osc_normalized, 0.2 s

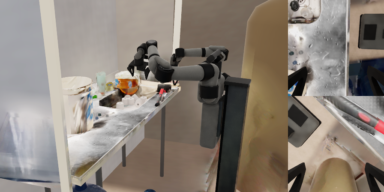R 410 -341 153, 5 5 -100, 70 -72 0, 89. L 478 49 292, 9 -25 -96, -100 -3 -9, 89. Base. Camera -307 1596 796, 41 -84 -34, -90 -44 0

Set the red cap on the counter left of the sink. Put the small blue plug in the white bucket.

[0.000, 0.000, 0.000, 0.000, 0.000, 0.000, -0.98, 0.000, 0.000, 0.000, 0.000, 0.000, 0.000, -0.99, 0.061, -0.010, 0.008]
